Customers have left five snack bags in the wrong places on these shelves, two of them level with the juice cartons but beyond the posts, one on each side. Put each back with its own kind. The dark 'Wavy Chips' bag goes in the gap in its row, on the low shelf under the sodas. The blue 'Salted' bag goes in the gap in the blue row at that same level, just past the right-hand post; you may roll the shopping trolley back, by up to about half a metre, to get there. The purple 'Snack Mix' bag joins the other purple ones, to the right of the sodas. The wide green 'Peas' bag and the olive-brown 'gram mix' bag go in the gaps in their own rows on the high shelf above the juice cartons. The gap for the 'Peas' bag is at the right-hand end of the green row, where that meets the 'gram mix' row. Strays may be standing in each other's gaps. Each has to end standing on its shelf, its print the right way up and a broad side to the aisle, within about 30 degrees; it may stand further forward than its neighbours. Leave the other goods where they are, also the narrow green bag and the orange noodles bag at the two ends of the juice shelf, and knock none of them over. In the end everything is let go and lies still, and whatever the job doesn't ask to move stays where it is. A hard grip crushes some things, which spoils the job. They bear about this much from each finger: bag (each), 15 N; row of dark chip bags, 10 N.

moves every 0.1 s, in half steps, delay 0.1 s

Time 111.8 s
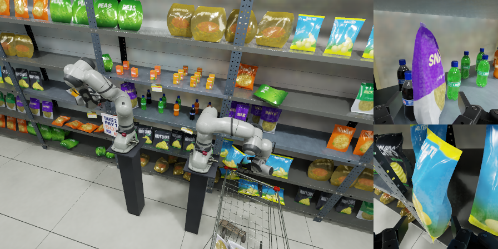C534 R645830581461554574592527529062e620691501 L346714672573514567568499426083e335614554

R470538485490514482460
R469534502494508489460
R470538518499504496464
R468542525499502498474
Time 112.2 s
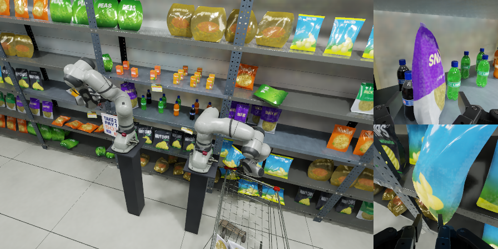C534 R638837578474562574597518519022e618691493 L346714672573514567568499426083e335614554

R471536528502500499484
R478530524500500500494
R502516518
R518508515
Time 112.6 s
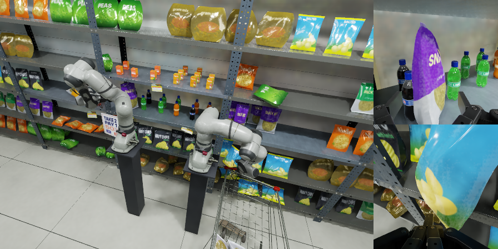C534 R632844583474562574597517519000e617697496 L346714672573514567568499426083e335614554

R532502519
R531504525
R533506529
R530506532e509504546
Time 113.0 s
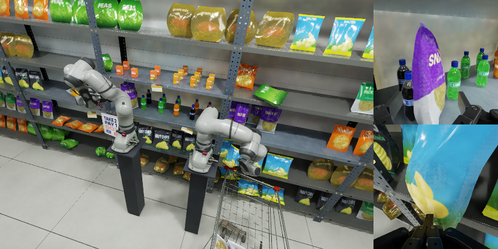C534 R638843587475562574597517519000e618698500 L346714672573514567568499426083e335614554

R524504530e508502544
R521504525
R516504518
R509504508
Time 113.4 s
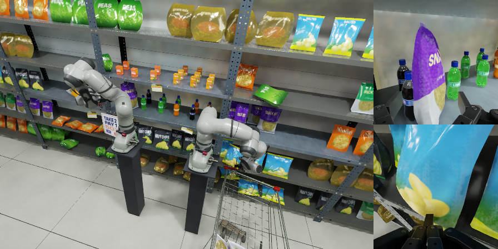C534 R643844593474562574597517519000e619699507 L346714672573514567568499426083e335614554

R507504508
R506504513
R509502516
R509504516e503500528
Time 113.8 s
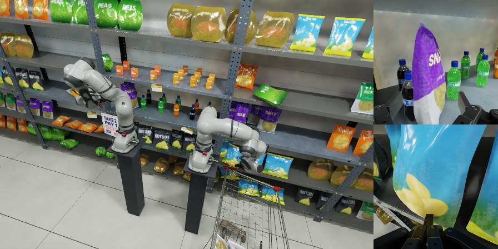C534 R644844595475562574597517519000e619699509 L346714672573514567568499426083e335614554

R509504514e503498528
R508504510
R504502505
hold
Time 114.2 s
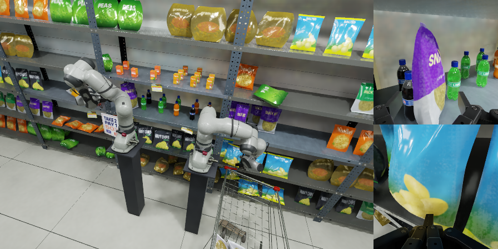C534 R646844597474562574597517519000e619699513 L346714672573514567568499426083e335614554

hold
hold
hold
hold
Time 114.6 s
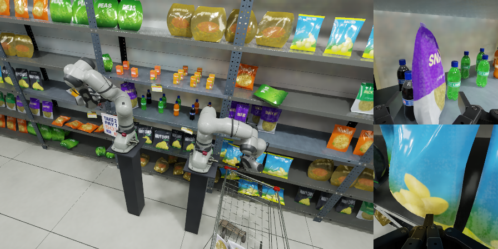C534 R646844597474562574597518519000e619699512 L346714672573514567568499426083e335614554

R498498482
R495494464
R495476451502504499500
R497462451
R501434466501508497500
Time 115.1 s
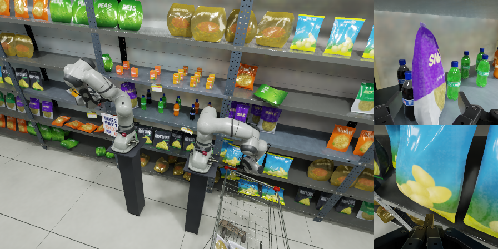C534 R645842590475562575597517518000e620696507 L346714672573514567568499426083e335614554

R505412482501512497500
R507376489503518497500
R507356483506520494500
R508344479508522491540
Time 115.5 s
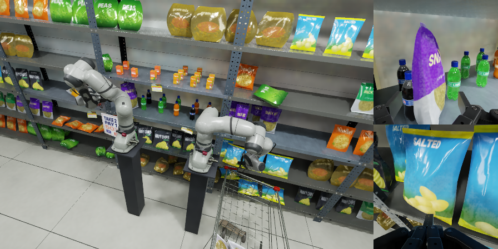C534 R648823586484561578598515508000e620681494 L346714672573514567568499426083e335614554

R506344479505522490540
R505346482503520491540
R505346482501520489540e435426403
R503346478501518489540e423434407
